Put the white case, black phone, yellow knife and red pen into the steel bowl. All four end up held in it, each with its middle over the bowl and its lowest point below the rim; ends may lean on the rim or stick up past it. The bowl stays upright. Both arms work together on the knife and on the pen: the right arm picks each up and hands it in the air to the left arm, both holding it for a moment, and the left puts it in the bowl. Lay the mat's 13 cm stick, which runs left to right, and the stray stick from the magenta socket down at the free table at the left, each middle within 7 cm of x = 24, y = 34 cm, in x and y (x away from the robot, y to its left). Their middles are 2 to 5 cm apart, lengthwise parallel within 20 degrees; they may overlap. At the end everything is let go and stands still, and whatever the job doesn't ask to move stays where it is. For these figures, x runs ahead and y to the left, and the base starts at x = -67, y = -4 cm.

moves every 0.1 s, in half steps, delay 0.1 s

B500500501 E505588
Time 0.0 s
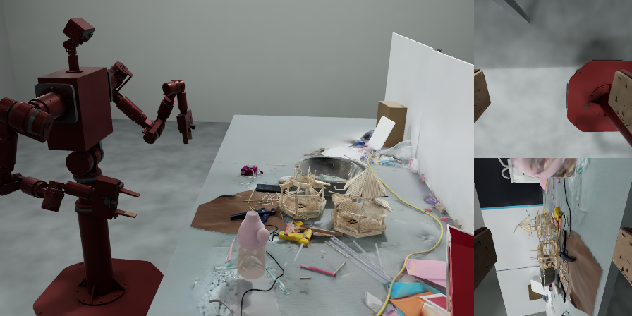C520 R411674602597523489477597502074e282671648 L436680804510599497486498401074e393666825 E500539

L498504500 E505588
L498504500 E502546
E500509
hold
hold
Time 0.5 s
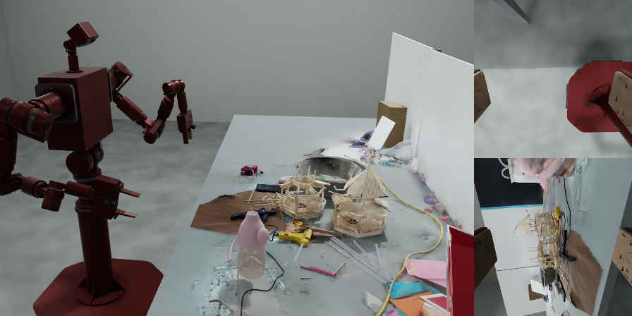C520 R411674602597523489477597502074e282671648 L436679804511599497486498401074e394666825 E501555

B505501500
B510501500
B515501499
B518502499
B519502499
B519503499
B519503499
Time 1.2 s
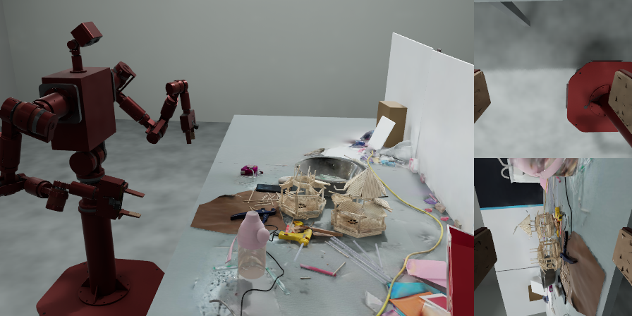C520 R416674601597523489477597502074e286671648 L440679803511599497486498401074e398666824 E501555

B519503499
B519503499
B519502499
B518502498
B518502498
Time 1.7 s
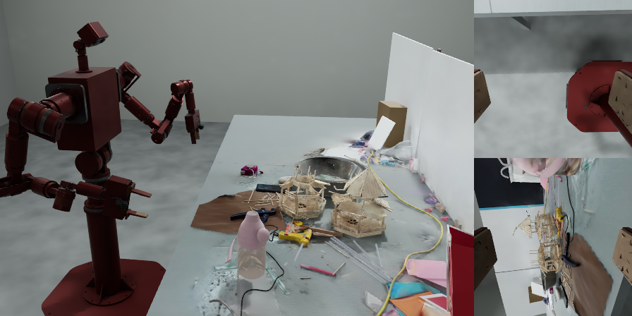C520 R422674601597523489477597502074e292671648 L447679803511599497486498401074e404666824 E501555

B518503499
B519503499
B519503499
B519502498
B519502498
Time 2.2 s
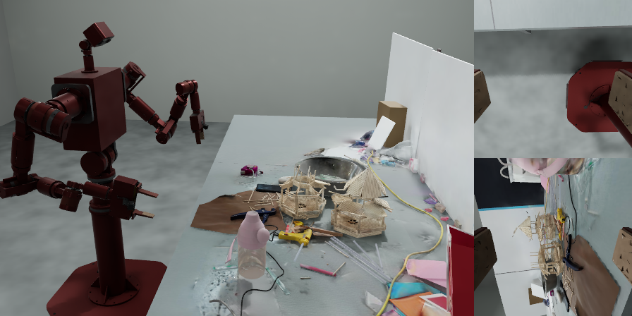C520 R428674601597523488477597502074e298671648 L453679803511599497486498401074e411666824 E501555

B519502498
B519503498
B519503498
B519503499
B519503499
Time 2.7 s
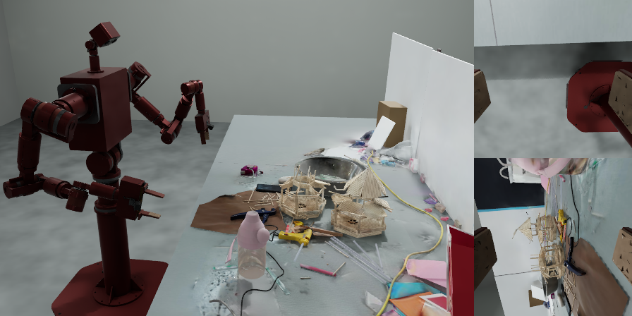C520 R433674600597523488477597502074e304671647 L459679802510599497485498401074e417666823 E501555

B519502499
B518502498
B518502498
B518503498
B519503498
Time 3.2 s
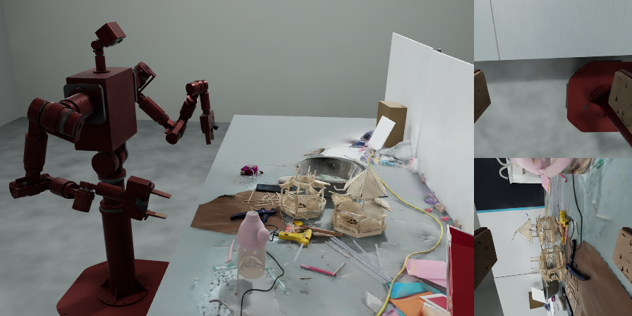C520 R439674599597523488477597502074e310671647 L466679801510599497485498401074e424666823 E501555

B519503499
B519503499
B519502499
B519502498
B519502498
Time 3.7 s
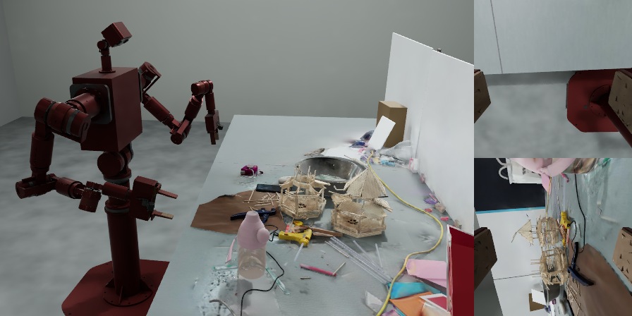C520 R445674599596523487477597502074e316671647 L472679801510599497485498401074e430666822 E501555

B519503498
B519503498
B519503499
B519503499
B518502498
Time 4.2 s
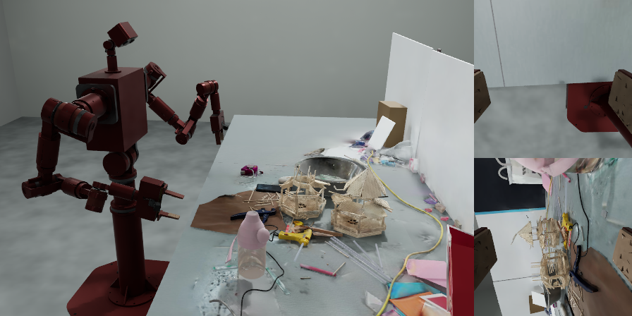C520 R451674598596523487477597502074e322671647 L479679800510599497484498401074e437666821 E501555

B518502498
B518502498
B519503498
B519503499
B519503499
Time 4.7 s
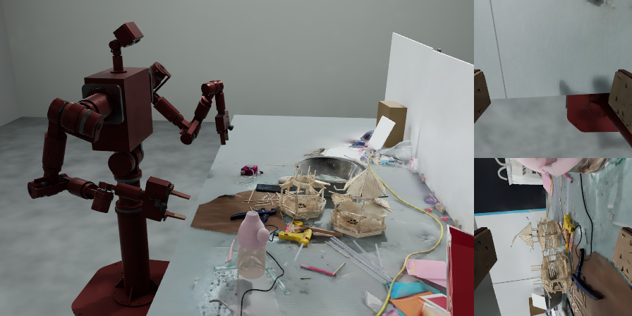C520 R456674597596523487477597502074e328671646 L485679799510599497484498401074e443666821 E501555

B519503498
B519502498
B519502498
B519502499
B519503499
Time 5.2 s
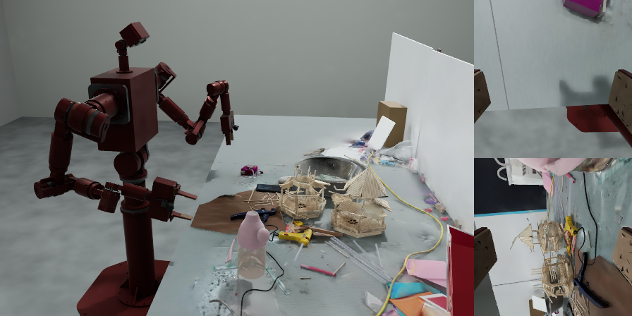C520 R462674596596523486477597502074e334671646 L491679798510599497484498401074e450666820 E501555

B518503499
B518503498
B518503498
B519502498
B519502499
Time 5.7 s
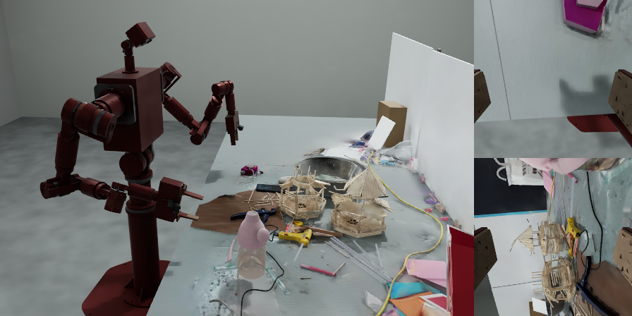C520 R468674596596523486477597502074e339671646 L498679797510599496483498401074e456666819 E501555

B519502498
B519503498
B519503498
B519503499
B519503499
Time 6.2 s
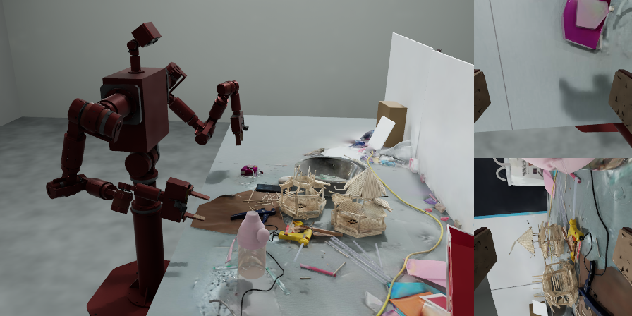C520 R473674595596523486477597502074e345671646 L504679796510599496483498401074e463666819 E501555

B519502499
B519502498
B518502498
B518503498
B518503498
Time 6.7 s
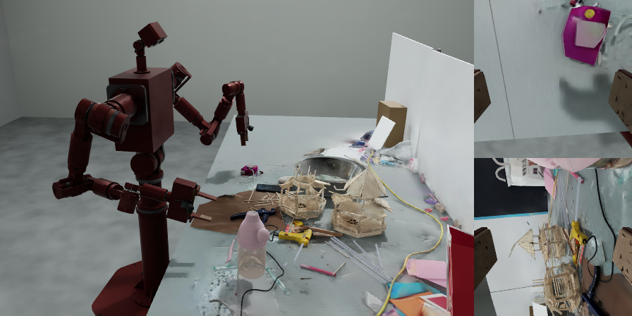C520 R479674594596523485477597503074e351671645 L511679795510599496483498402074e469666818 E501555

B519503498
B519503499
B519502499
B519502499
B519502498
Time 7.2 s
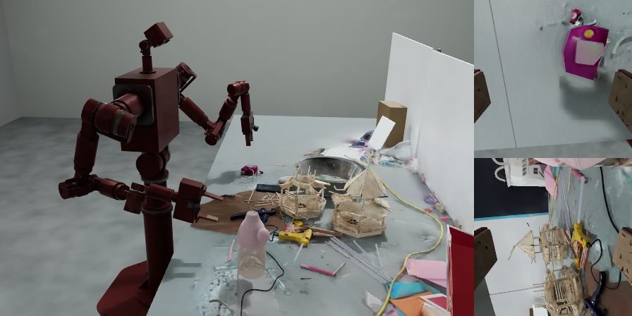C520 R485674594596523485477597503074e357671645 L517679795510599496482498402074e475666817 E501555

B519503498
B519503498
B519503498
B519503499
B518502499
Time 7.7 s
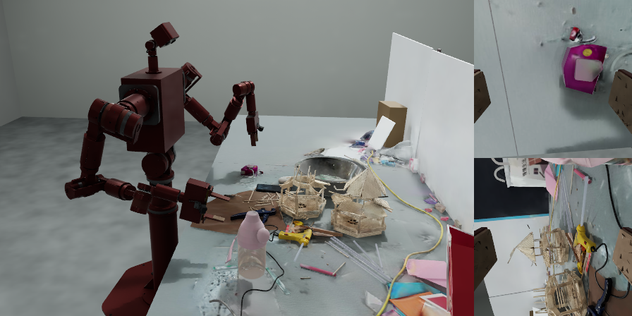C520 R490674593596523485477597503074e363671645 L524679794510599496482498402074e482666816 E501555

B518502498
B518502498
B519503498
B519503498
B519503498
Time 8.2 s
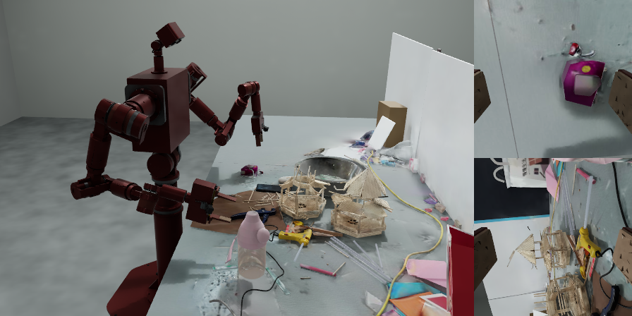C520 R496674592596523484477597503074e369671644 L530679793510599496482498402074e488666815 E501555

B519503499
B519502499
B519502498
B519502498
B514502499
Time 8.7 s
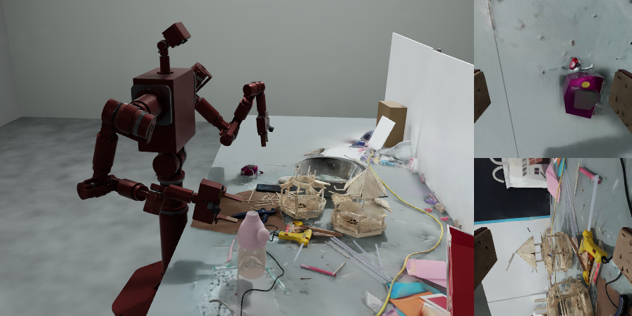C520 R502674591596523484477597503074e375671644 L537679792510599496481498402074e495666815 E501555

B508502499
hold
hold
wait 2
L503504495502496498500e498502498
L515516481505488493500e495504495
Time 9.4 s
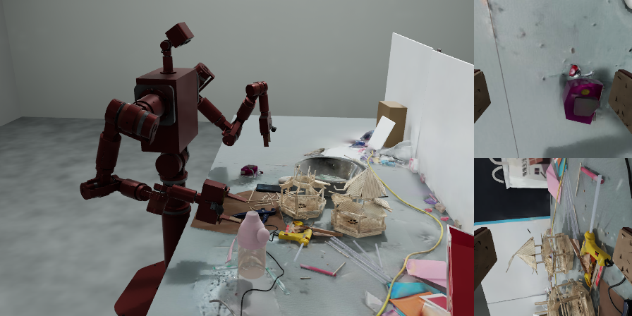C520 R504674591596523484477597503074e377671644 L539680791511599497482499402074e497666814 E501555

L531532466508478488500e490508488
L542542452511470480500e485510482
L548548439511468472500e480514479
L550552428510472466500e477514476
L548548418507476458500e475516474
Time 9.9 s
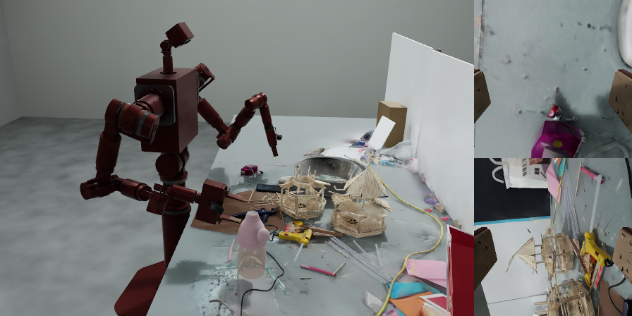C520 R504674591596523484477597503074e377671644 L549689779528596509507507401074e494669811 E501555

L541540409502484457500e473516474
L528530406499494458500e473514474
L517522412495500462500e476512480
L507516426495502472500e481510483
L502508455497502484500e490506488
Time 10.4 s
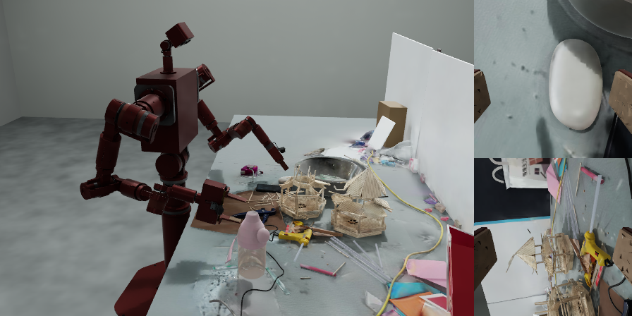C520 R504674591596523484477597503074e377671644 L558698756559579513519501402074e488672805 E501555

L501502482499502494500e495502497
hold
hold
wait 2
L504510501
L511522502500502500500
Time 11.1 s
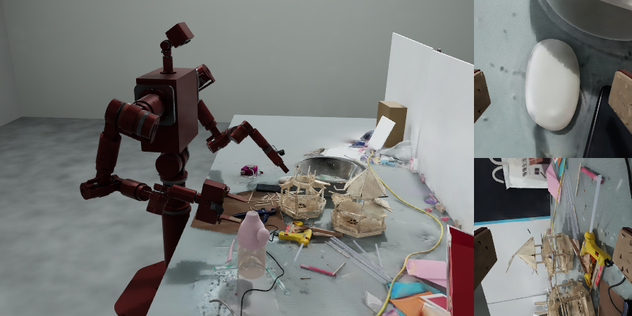C520 R504674591596523484477597503074e377671644 L558699752563577511518500402074e487673803 E501555

L513526502500504500500
L511526502
L511526502500504500500
L510522500
L511522502
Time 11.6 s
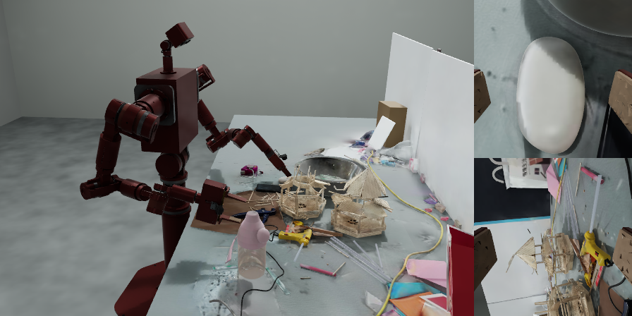C520 R504674591596523484477597503074e377671644 L562705752564576509515499401074e486673806 E501555

L511524502
L513526504
L513526504
L513526502
L513526502
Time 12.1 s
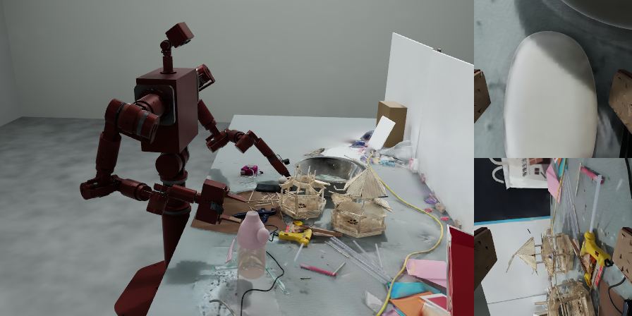C520 R504674591596523484477597503074e377671644 L565711753564576509515499401074e486673807 E501555

L509522503
L504510501500500500470
L500502500500500500470
L500500500500500500484
L500500500500500500484
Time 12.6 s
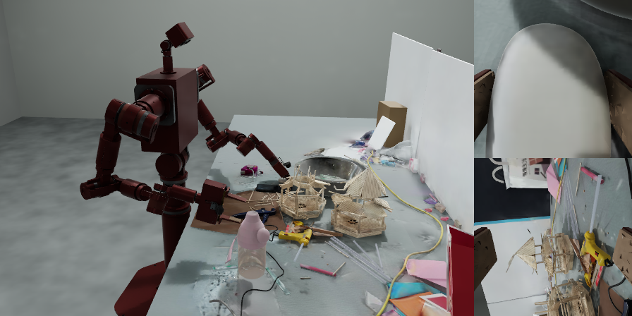C520 R504674591596523484477597503074e377671644 L567714753564576509515500401062e486673807 E501555

L500500500500500500484
L494490499
L489480498
L473446497
L459418495
L464406494498504498490
L477402496498508498490
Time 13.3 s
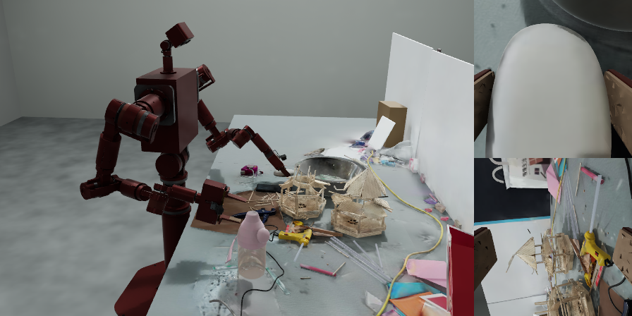C520 R504674591596523484477597503074e377671644 L560702752564577509514499401062e487673806 E501555

L507410493499518496490
L532422488499526494490
L552436485499530492490
L563448479499532492490
L567452478497532492490
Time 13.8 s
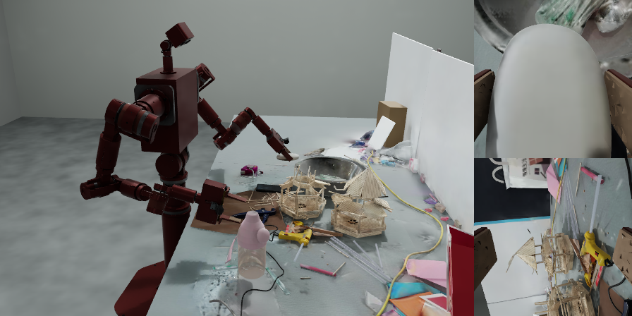C520 R504674591596523484477597503074e377671644 L566681748567574494492499400062e495667809 E501555

L567452478497534492490
L568452480499534492490
L568452480499532492490
L567452478499532492490
L565452478497534492490
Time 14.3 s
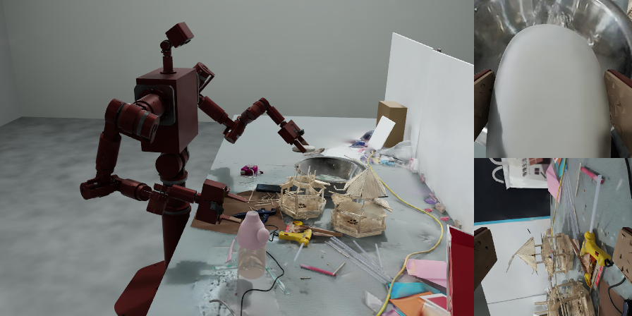C520 R504674591596523484477597503074e377671644 L583669742567569471461499408062e505658816 E501555

L539470489497518494490
L512490500
hold
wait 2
L501504494500502502490e504498497
L506520479501504504490e507492493
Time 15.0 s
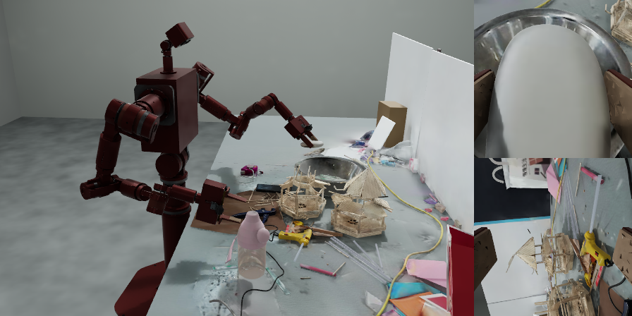C520 R504674591596523484477597503074e377671644 L590664740565566463451499413062e510653818 E501555

L515540461501506506490e512488486
L523556449501508506490e517484479
L531568444501510508490e521480472
L537574445501508508490e525474467
L547574453501504506490e526470463
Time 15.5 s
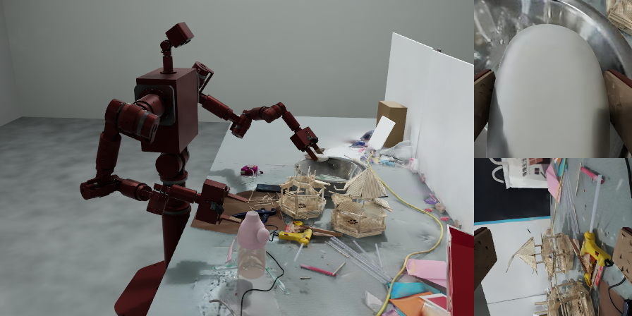C520 R504674591596523484477597503074e377671644 L596679729558571460445497416062e513649813 E501555

L557570467e524470461
L566560484e522468462
L571546500500496498490e520468464
L575528511499492494490e518468466
L575514519498492490490e515472469
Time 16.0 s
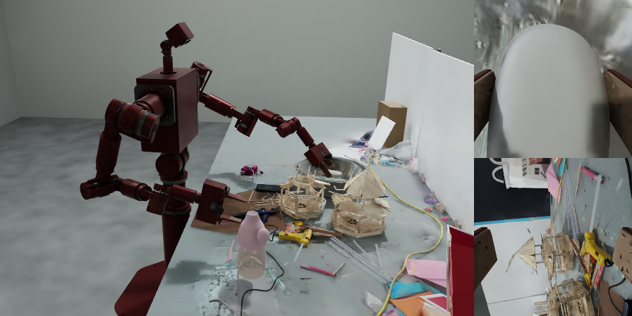C520 R504674591596523484477597503074e377671644 L612695724558572460446497416062e519642804 E501555

L567500523498492490490e512478476
L552494519499494492490e509482480
L530494511499496494490e504490489
L511498504e502496498
hold
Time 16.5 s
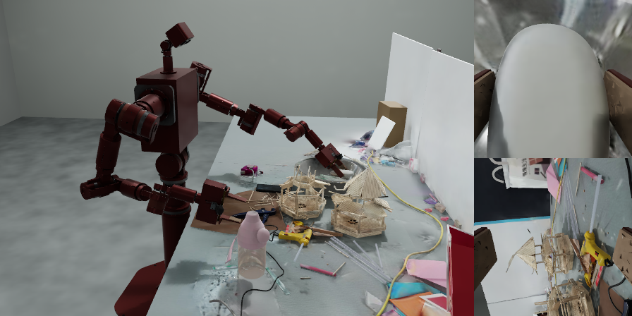C520 R504674591596523484477597503074e377671644 L625696728564567463451499413062e522637798 E501555

hold
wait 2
L500512502
L502524502
L502528500
L500528498
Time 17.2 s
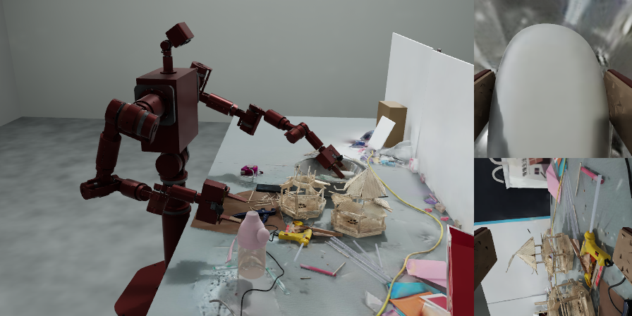C520 R504674591596523484477597503074e377671644 L626699728565567463451499413062e521638797 E501555

L500518500
L500506500502500498514
L500502500502500498513
L500500500500502500505
hold
